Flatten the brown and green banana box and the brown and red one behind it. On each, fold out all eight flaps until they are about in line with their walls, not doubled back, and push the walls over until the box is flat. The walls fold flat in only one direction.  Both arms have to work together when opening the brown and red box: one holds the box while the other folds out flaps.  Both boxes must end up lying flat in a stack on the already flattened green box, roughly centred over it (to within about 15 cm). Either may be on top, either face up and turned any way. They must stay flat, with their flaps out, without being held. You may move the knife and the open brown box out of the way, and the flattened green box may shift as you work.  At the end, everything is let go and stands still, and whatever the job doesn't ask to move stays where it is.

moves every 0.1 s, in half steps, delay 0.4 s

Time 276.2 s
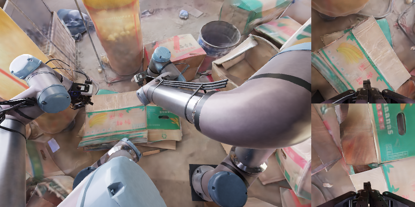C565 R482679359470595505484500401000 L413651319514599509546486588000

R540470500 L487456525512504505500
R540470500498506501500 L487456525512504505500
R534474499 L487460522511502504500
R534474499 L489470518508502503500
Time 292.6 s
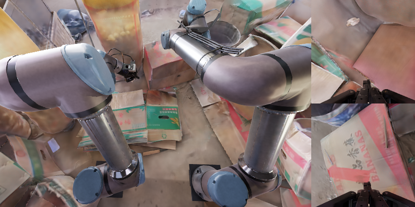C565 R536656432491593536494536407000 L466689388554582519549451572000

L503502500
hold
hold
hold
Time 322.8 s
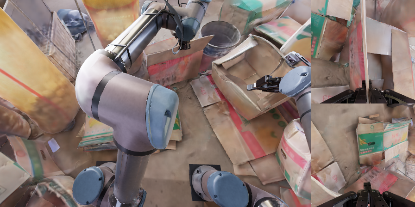C565 R596619322449579534417445505000 L533637402491597524470475592005

L494452505508500501496
L495458504507500502496
L497460503506500500496
L497462500
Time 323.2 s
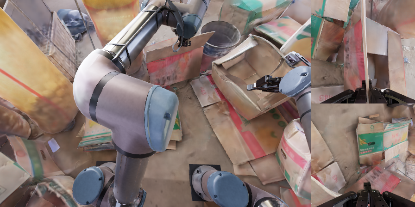C565 R596619322449579534417445505000 L532632403490596527470471591005

L499464498
L499466496
L499468496
L499470496504500502496
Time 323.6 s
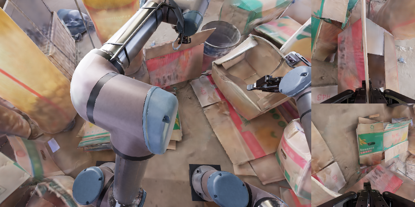C565 R596619322449579534417445505000 L532628403489595529470469590005

L500472497
L500474497
L500476497
L500478497
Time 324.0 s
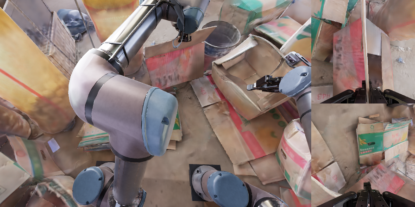C565 R596619322449579534417445505000 L532625403489595529470469590005

L500478497
L500480497
L500480497
L500480497
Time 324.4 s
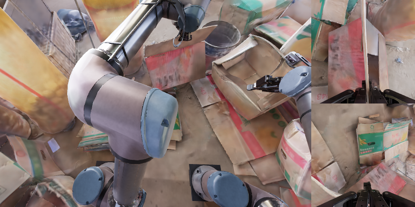C565 R596619322449579534417445505000 L532623402489595530470468590005

L499482498
L499482498
L500482500
L500482500
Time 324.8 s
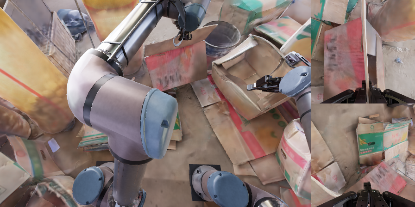C565 R596619322449579534417445505000 L532622402489595530471468590005

L500482500
L500482497
L500482497
L500482497
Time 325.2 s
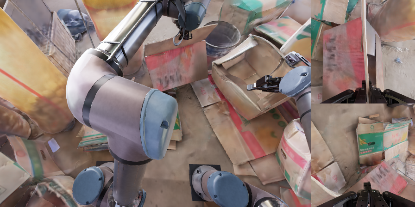C565 R596619322449579534417445505000 L531621402489595530471468590005

L502484499
L500486500
L500488500
L500488500
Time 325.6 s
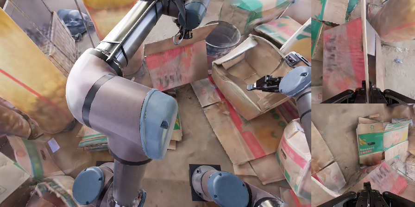C565 R596619322449579534417445505000 L531620402489595530471468590005

L500490500
L500490500
L500492500
L500496500
hold
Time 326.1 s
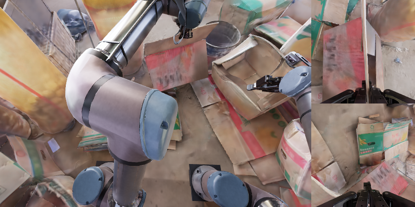C565 R596619322449579534417445505000 L531619402489595531470467590005

hold
hold
L500490497
L500480494503500500496
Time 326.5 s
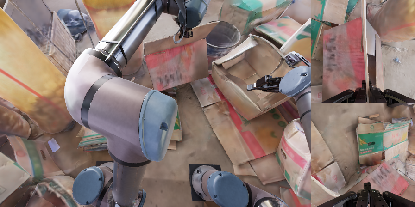C565 R596619322449579534417445505000 L531618402489594531470467590005

L499468490
L498460489
L499456487
L498460489
L498460486
L497460481500502500496
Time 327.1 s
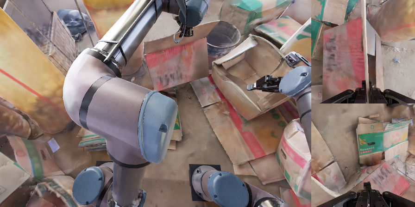C565 R596619322449579534417445505000 L531615401489594532470466589005

L497460479
L497458476500504500496
L498458473
L498458473
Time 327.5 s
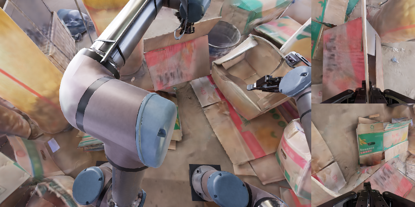C565 R596619322449579534417445505000 L531610400489594533470466589005

L499468477
L499470474498504501496
L498474470497506500496
L497474466496508501496
